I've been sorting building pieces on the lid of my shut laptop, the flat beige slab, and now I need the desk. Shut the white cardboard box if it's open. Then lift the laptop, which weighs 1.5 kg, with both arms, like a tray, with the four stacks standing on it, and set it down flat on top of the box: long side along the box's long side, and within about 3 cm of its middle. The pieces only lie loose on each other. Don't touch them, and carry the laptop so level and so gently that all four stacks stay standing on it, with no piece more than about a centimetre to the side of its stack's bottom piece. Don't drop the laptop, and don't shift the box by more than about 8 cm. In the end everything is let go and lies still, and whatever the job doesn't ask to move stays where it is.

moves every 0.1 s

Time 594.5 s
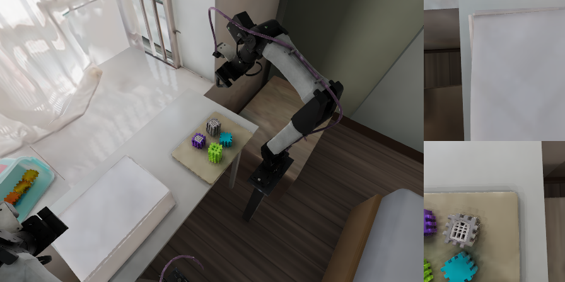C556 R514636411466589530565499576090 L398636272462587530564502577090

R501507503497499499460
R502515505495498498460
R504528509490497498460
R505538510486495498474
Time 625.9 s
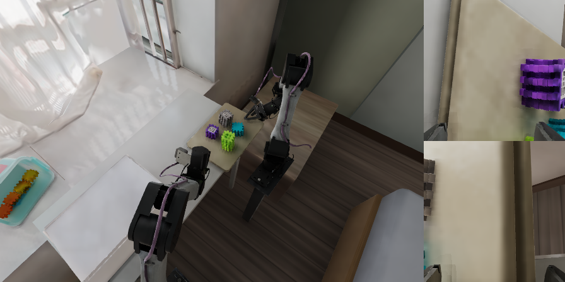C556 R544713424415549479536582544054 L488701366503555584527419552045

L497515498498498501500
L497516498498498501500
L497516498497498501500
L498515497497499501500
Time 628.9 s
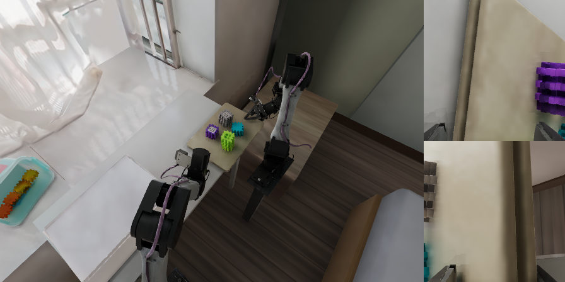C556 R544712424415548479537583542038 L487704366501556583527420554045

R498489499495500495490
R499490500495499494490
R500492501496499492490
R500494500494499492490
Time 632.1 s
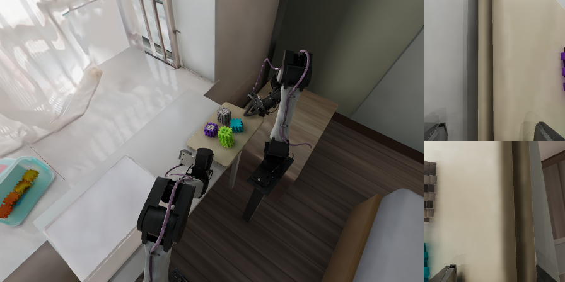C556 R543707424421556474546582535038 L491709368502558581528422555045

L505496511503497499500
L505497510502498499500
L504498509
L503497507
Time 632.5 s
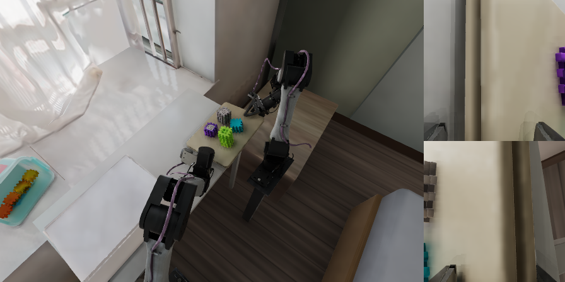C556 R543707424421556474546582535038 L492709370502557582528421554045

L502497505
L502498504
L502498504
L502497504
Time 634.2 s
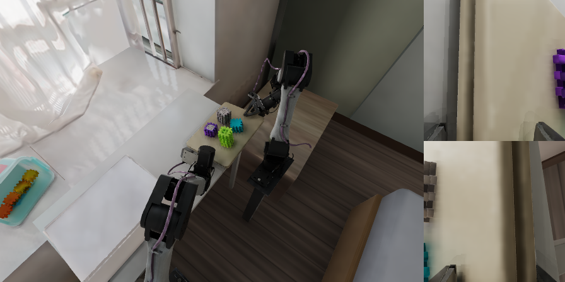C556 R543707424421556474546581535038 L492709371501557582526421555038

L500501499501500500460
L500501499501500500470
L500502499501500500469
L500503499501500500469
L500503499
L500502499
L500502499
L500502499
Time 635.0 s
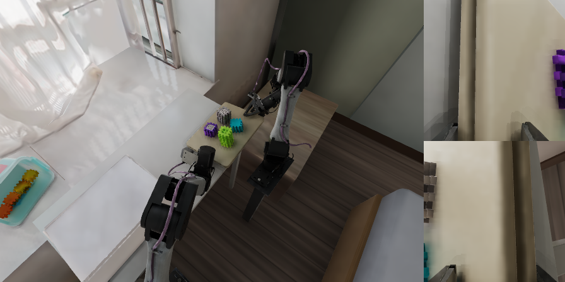C556 R543707425421556474546581535038 L492708371501557582526420555031

L500502499
L500502499
L500502499
L500502499
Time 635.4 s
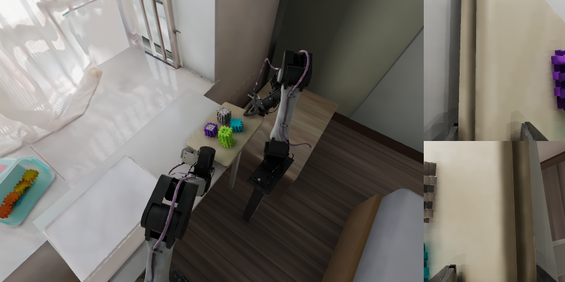C556 R543707425421556474546581535038 L492708371500556583526420554031

L500502499
L500502499
L500502499
L500502499
L500498501501501500490
R500500501501500500490 L501494503502501500490
R500500502502500501490 L502482508506500499490
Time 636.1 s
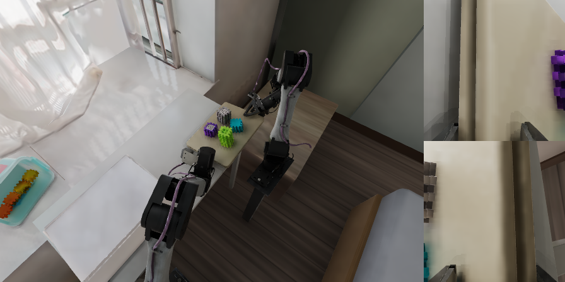C556 R543707425421556475546581536038 L492708371500555583526419553031

R499499504503500502490 L503471513510500498490
R499499505504500502490 L503463517513500497490
R498499506505500503490 L504455520516499497490
R498498506505500503490 L504454520516499497490
R498498506505500503490 L504453521516499496490
R498498506505500503490 L504453520516499496490
R498498506505500503490 L504453520516499497490
R498498506505500503490 L504453520516499497490
R498498506505500503490 L504453520516499497490
R499497505505500503490 L504455518515500498490
R500497504505500504490 L504459516514500499490
R501496502505500504490 L503468511511500501490
R501495501505499504490 L502475508508500502490
R501495500505499504490 L502477506508500503490
R501494500505499505490 L501482503506500504490
R502493499504499505490 L501485501505501505490
R502492498504499505490 L501488499503501506490
R502492499504499505490 L501488500503501506490
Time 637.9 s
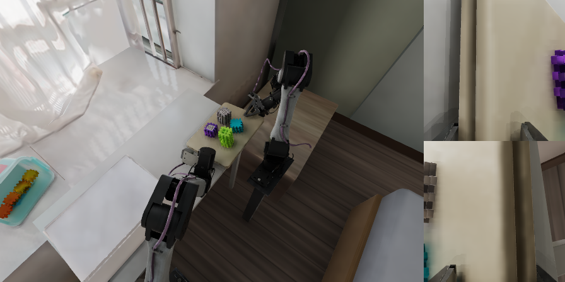C556 R543708424421556475546581536038 L492709370500555583526419553031

R502490499505499506490 L500486499504501507490
R502488499506499507490 L500485499504501508490
R502487499507499509490 L500482499505501509490
R501485500507499509490 L499480500505501510490
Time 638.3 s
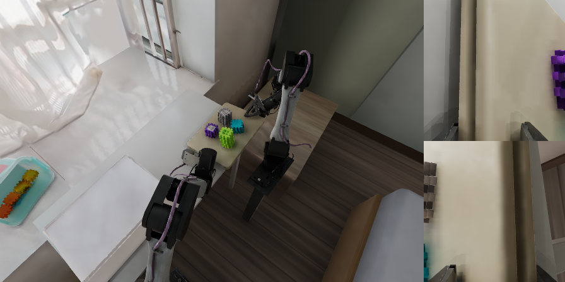C556 R544708424420555475545581537038 L493709370500555584526419553031

R500483500508499510490 L498477501506501511490
R499482501508499511490 L497475501506501511490
R498482501508499511490 L496475502506501511490
R498482502508499511490 L495474502506501511490
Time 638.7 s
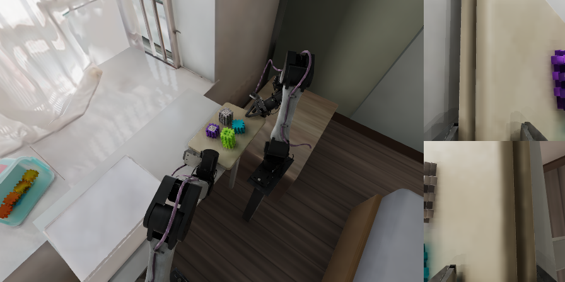C556 R545707423420555476544581538038 L494708369499553585527419552031

R497482502508500511490 L494475503506501511490
R496483502507500510490 L494475503505501511490
R496483502507500510490 L494476503505501510490
R496483502507500510490 L494476503505501510490
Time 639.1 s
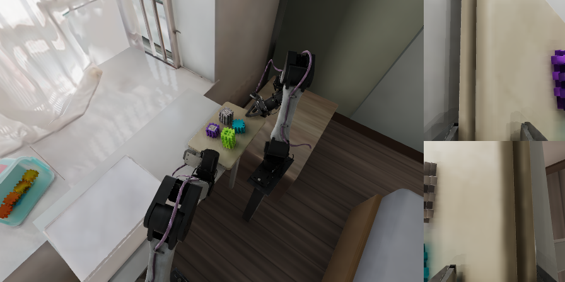C556 R545707423419553477542582539038 L494708369498552585529419550031

R496484502506499509490 L494477502504501509490
R496486501505499507490 L495481502503501508490
R497490501504499505490 L496486502502501506490
R499494501503499503490 L498492502501501503490
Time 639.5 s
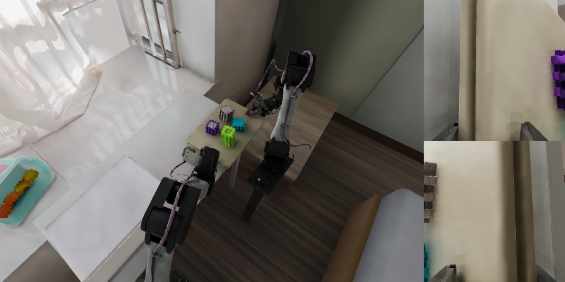C556 R544704423415548479537583541038 L493703370495549587535419548031

R500497501 L499497501
R500498501
L501501500
L502502500
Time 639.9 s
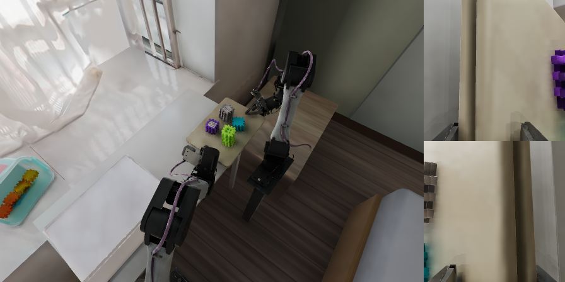C556 R544703423414547479536583542038 L493702370494548587536419547031

L502502500
L502502500
L502502500
L502502500
L502502500
L502502500
L502502500
R500499501 L502500500
R500496500 L502497499
R500489500 L501490499
R499482499 L501483499
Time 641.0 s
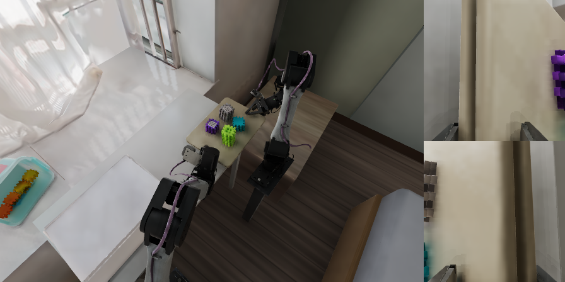C556 R544702423415547478536583542038 L493701370494549587536419547031

R497471498 L499473497
R495464497 L498466496
R490459493 L492460492
R485457490 L488458489
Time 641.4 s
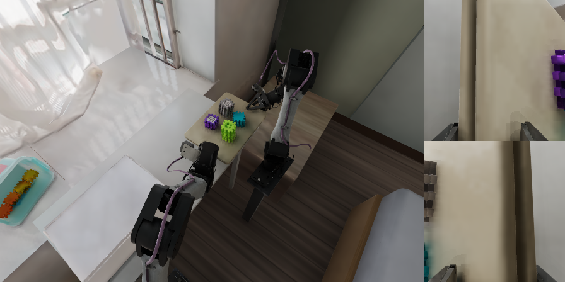C556 R543691422415548478536583543038 L492690368495548587536419547031

R479458484 L481459483
R474461479 L477461478
R469468473 L471466472
R465473470501501499490 L467471469
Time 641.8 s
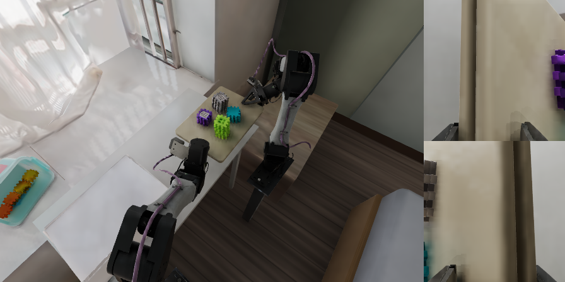C556 R535676415415548478536583543038 L484676361495548587535419547031

R465481470 L466480469
R466489472 L467486471
R471496477501501498490 L473493476
R471503478501501497490 L473498477
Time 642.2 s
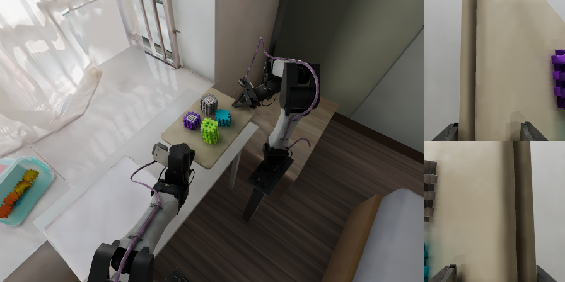C556 R525670405415548478536583543038 L474669352495549587535419547031

R470506478502501497490 L471501477
R469507477502501497490 L469500476
R468508477503500498490 L468500476
R467508478504500498490 L467500477
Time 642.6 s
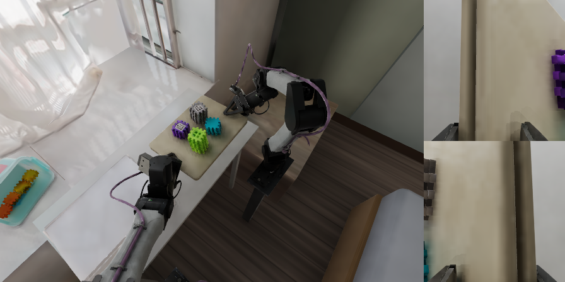C556 R515669393417551476539583540038 L463669340497551586534420549031

R465510479504500498490 L466501478502501502490
R474508490505501499490 L475500488502500502490
R472506493506501500490 L474498489503500503490
R468503493507501502490 L471496488504499503490
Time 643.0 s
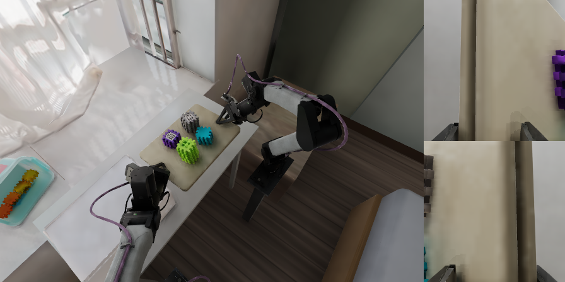C556 R508671384420554474542582539038 L455671332499553585534421551031

R462503488508501503490 L465496482505499503490
R469500496508502504490 L473493489505499504490
R466496498509503506490 L471491491506498504490
R461492498509504507490 L467490490506498503490
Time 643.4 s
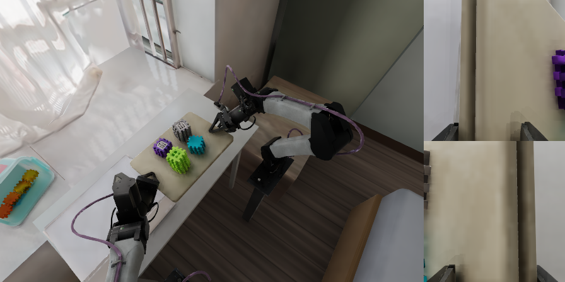C556 R501673376422556472544581539039 L448672324500555584534421551031

R455491493509505508490 L461491483506498503490
R463491500509505508490 L470490490506498503490
R462489500509506510490 L470490490506498503490
R458487498509506511490 L466490488506497503490
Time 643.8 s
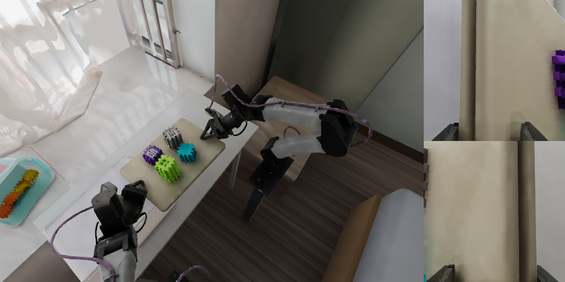C556 R493674368424558471545580540039 L440672316501555584535421551031

R452485491508506512490 L461491482506498503490
R460486499508507512490 L469491489506497503490
R459487499508507512490 L469492488505498503490
R457488495507507511490 L466494485504497502490
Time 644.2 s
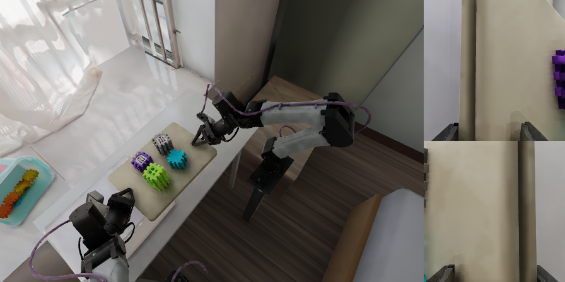C556 R486673361423557472544579542039 L432672309500553585536421550031

R451486488506506511490 L461495479503498501490
R458485496506506511490 L469493486503498502490
R457482496506507512490 L467490488504498502490
R454480494507507513490 L463487487504498503490
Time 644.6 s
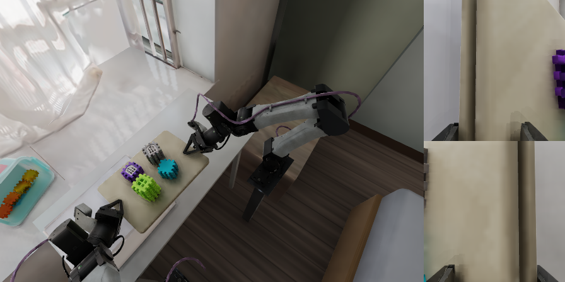C556 R478675353424558471545579541039 L425674301501554584534421551031

R447478488507508513490 L456486482505499503490
R454478496507508513490 L464485490504499503490
R455480494506508513490 L464486489504499503490
R455482490505508512490 L463488485504498502490
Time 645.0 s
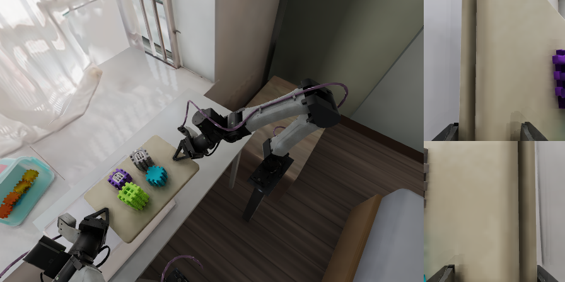C556 R470673346423558472544579543039 L416672294500553585535420549031

R451484485504508511490 L460490480504498501490
R449487482503508511490 L458491478504498500490
R450489481502508510490 L458491478503499499490
R457490486502508509490 L464493483503498498490
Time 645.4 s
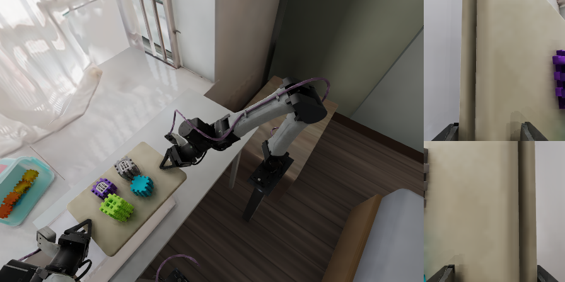C556 R459673338422557473543579544039 L406672286498552586536420549031

R459493486501508508490 L467496482502498497490
R461496485501507507490 L469499481502498496490
R461500486500507506490 L469502482502498495490
R464502488500507506490 L472504484501498494490
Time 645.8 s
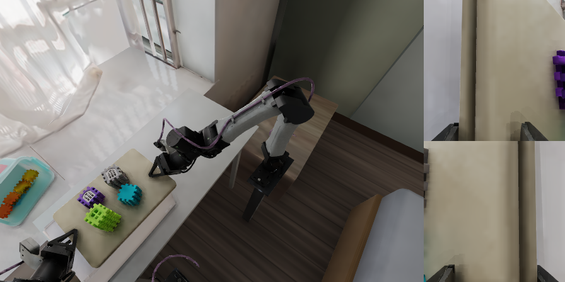C556 R451674331423557473543579544039 L398673279499552585536421549031

R471503493500507505490 L478505489501498494490
R475504496500507505490 L482505493501498494490
R478504500500507505490 L487506496502498494490
R481505503500507505490 L489507499501498494490
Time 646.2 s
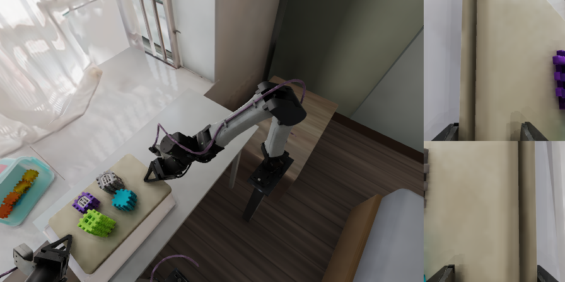C556 R448676328424558472545579542039 L395675276500553585534421550031

R483506504500507505490 L491509500501498494490
R484507505500507504490 L492510500500497493490
R485508506499507504490 L494514499498497493490
R486509506499507503490 L496518497496497492490
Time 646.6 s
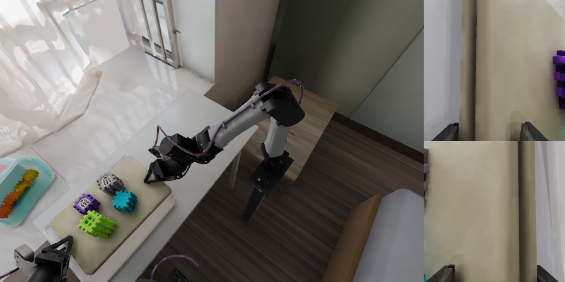C556 R448677327424559472546578542039 L394677276501554584534421551031

R487510505498507503490 L497521496494497491490
R488511505498507502490 L498524494493496490490
R488511505498507502490 L498523494493496490490
R488511505498507502490 L498523494493496490490
R488511505498507502490 L498523494493496490490
R488511505498507502490 L498523494493496490490
R488511505498507502490 L498523494493496490490
R488511505498507502490 L498523494493496490490
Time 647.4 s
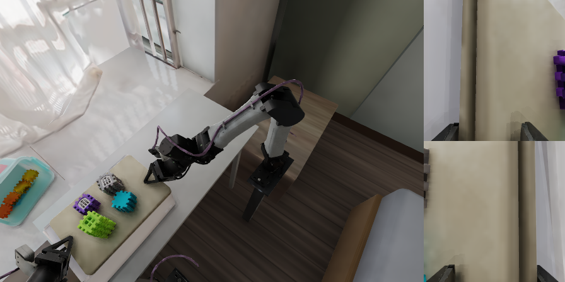C556 R448677327424559473546578542039 L394678276501554584533420550031

R488510505498506502490 L498519495494496491490
R490509505498506502490 L500517496495496492490
R491508505498505501490 L501513497497497493490
R492507505498505502490 L500511498498497493490
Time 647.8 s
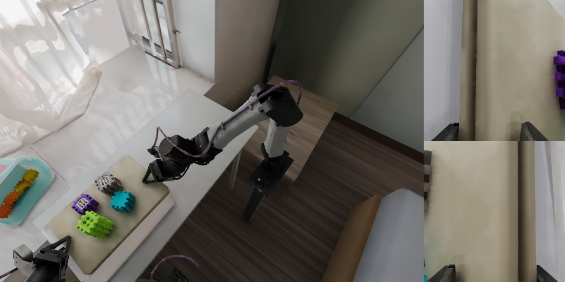C556 R447677327423558474545579542039 L393678276501554584533420551031

R491506505498505502490 L500508500499497494490
R491506505498505502490 L500507500499497494490
R491505505499505502490 L499505501500497495490
R490504505499505503490 L498502501502497495490
R491504506499505503490 L498501501502497496490
R491504506499505503490 L499501502502498495490
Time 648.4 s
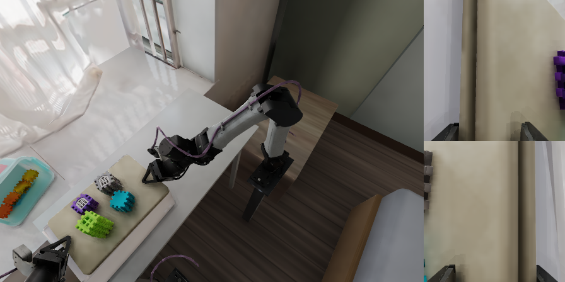C556 R446677328422557474544579542038 L393678276500554584533420551031

R491504505499505503490 L499500502502498495490
R491504505499505502490 L499500502502498495490
R492504505499505502490 L499500502502498495490
R492504505499505502490 L500501502502498495490
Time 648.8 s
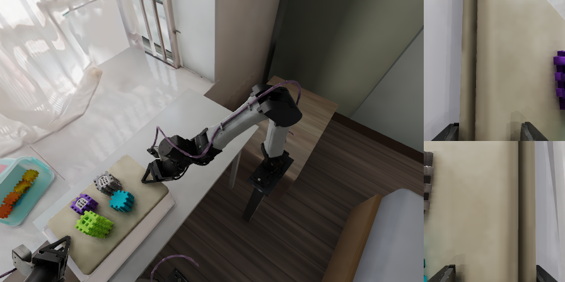C556 R446677328422557475544579542038 L392678276500554584533420551031

R493504505499504502490 L500501502502498495490
R494504505499504501490 L501500501502498495490
R496504504498504500490 L503501501502498495490
R498504504498503500490 L504501501502499496490
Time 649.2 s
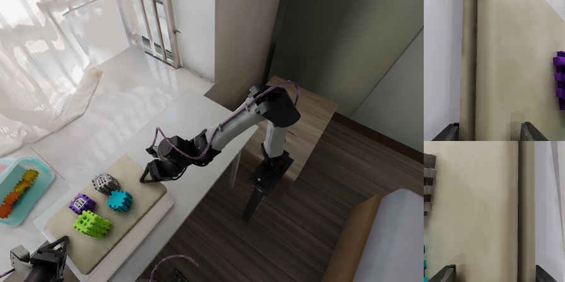C556 R444677328420555476542580542038 L391678276499553585533420551031

R499504503498503499490 L505501502502499496490
R500504503498503499490 L505501501501499496490
R500504503498503499490 L505501501501499496490
R500504503498503499490 L505501501501499496490
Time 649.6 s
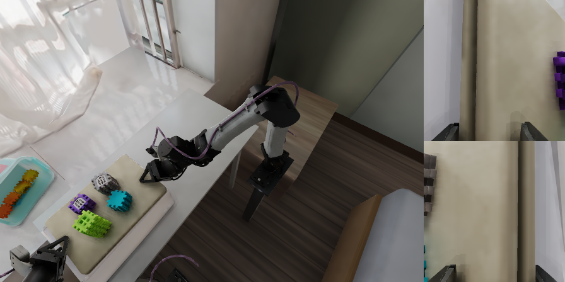C556 R444677328420555476542580542038 L391678276499553585532420551031

R500504503498503499490 L505501501501499496490
R500504503498502498490 L505501500501500496490
R501504503498502498490 L505501500
R501504503498502498490 L505501500
R501504503498502498490 L505501500
R501504502498502498490 L505501500
R501504502498502498490 L504501500500500498514
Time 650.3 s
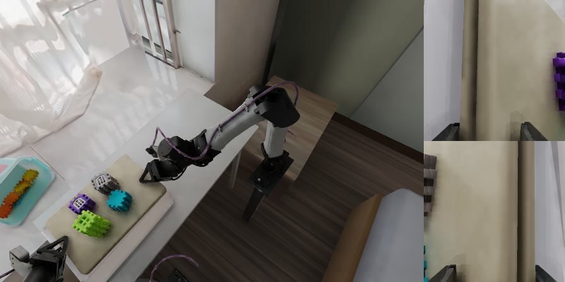C556 R444677328420554476542580542038 L391678276498553585532420551031

R501504502498502498490 L503500500500500499510
R501504502498502498490 L500499499500500499509
R501504502498502498490 L497502496498501502500
R501504502498502498490 L494502492498501502500
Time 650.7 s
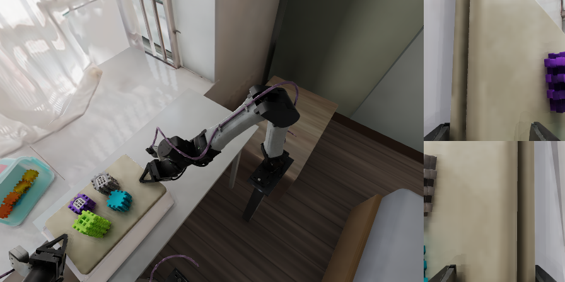C556 R444677328420554476542581542038 L391677276499551586530418549040

R501504502498502498490 L491502489497501502500
R501504502499502499490 L489499486497501503500
R501504502 L486497483497501504500
R502504502502502499490 L483490480497501506500
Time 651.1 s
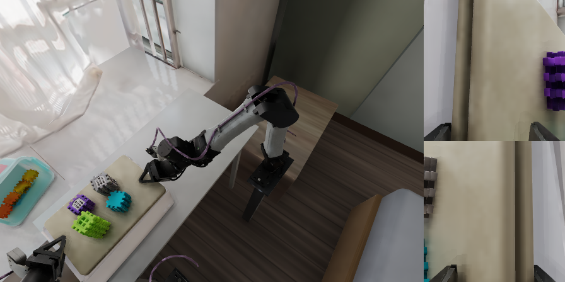C556 R443677328419553476542581540036 L390677275503550587526416548040

R504503503503501500490 L480484478497501507500
R504503503505501500490 L479478478497501509500
R505504502 L483475484499502510500
R505504502502501499490 L488478491500503509500
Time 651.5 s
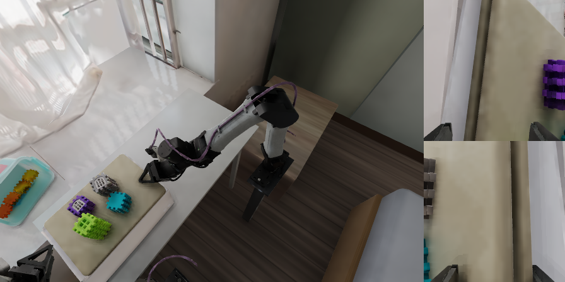C556 R443677328418553478540581543036 L386674268501554584525418552040

R505504501503501499490 L490480492501503508500
R505503501503501500490 L489482493502503508500
R505503501504501500490 L488482493502502509500
R505503502504501500490 L490485495502502509500
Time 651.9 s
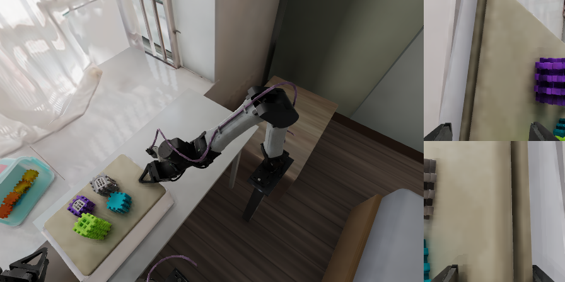C556 R443677328417552478540581543036 L385670266502554584524418552040

R504503502505501500490 L491487497501502509500
R504502502506501501490 L491489498501502509500
R503500502507500502490 L490490498501502510500
R503499502508500502490 L489490498502502510500
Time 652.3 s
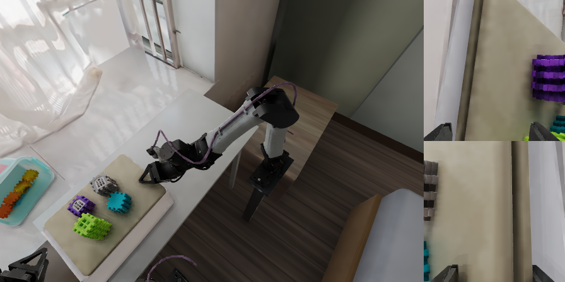C556 R443677328416551481539581544036 L385669266503554584524418552040

R502498502508499502490 L489490498502502510500
R502498502508499502490 L490491499502501509500
R502498502508498501490 L494494500502501506500
R501498502508498501490 L496496502502500504500
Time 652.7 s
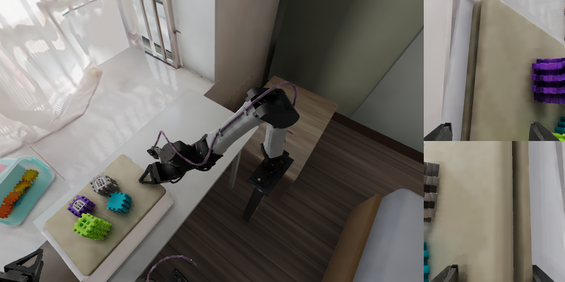C556 R443677328415550482539581544036 L383668265501554584530420551040

R501498502507498501490 L497496502502500503500
R501498502507497501490 L497496501
R501498502507497500490 L498497501
R501498502507497500490 L498498501
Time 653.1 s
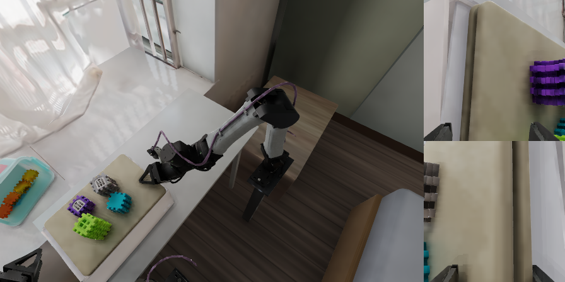C556 R443677328415550483538581545036 L382667265500553585532420550040

R502499502506498500490
R502500502506497499490
R503502501505497499490
R503504501504497498490
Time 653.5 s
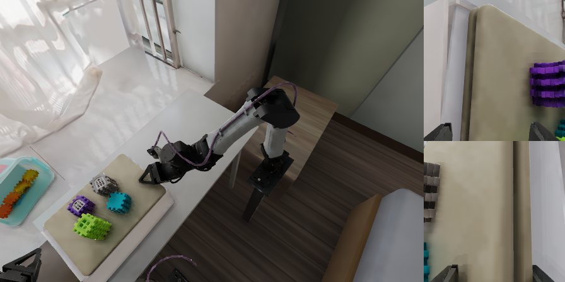C556 R443677328415550483538580546036 L382667265500553585532420550040

R504505500503497497490
R504506500503497497490
R504506500503497497490
R504506500503497497490
R504506500503498497490
R504506500503497497490
R504505500503498497490
R503504500502498498490
R503505500502498498490
